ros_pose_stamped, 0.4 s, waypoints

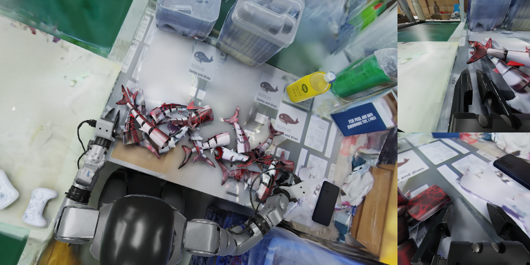R 165 -543 10, 50 -66 -57, -79 -62 2, 60. L 306 143 18, 96 -13 -24, -14 -99 0, 13. Camera 149 27 875, 16 -20 -97, 15 -96 22
right_pose: {position: {x: 0.1649, y: -0.5428, z: 0.0097}, orientation: {x: 0.797, y: -0.384, z: 0.415, w: 0.211}}
right_gripper: {position: 0.0603}
left_pose: {position: {x: 0.3060, y: 0.1430, z: 0.0182}, orientation: {x: 0.785, y: -0.056, z: 0.615, w: 0.042}}
left_gripper: {position: 0.0131}

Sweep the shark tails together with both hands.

right_pose: {position: {x: 0.2102, y: -0.5140, z: 0.0104}, orientation: {x: 0.792, y: -0.330, z: 0.470, w: 0.208}}
right_gripper: {position: 0.0598}
left_pose: {position: {x: 0.3298, y: 0.0858, z: 0.0198}, orientation: {x: 0.773, y: -0.101, z: 0.621, w: 0.080}}
left_gripper: {position: 0.0119}
